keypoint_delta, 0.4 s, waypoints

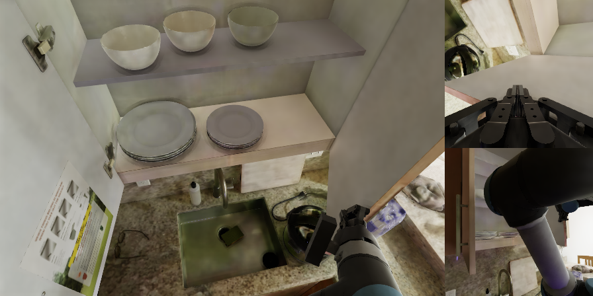R 284 522 238, 33 57 75, 24 -82 52, 1. Camera 1455, 0 76 65, 100 0 0

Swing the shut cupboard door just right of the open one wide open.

R524499492507496500506503495
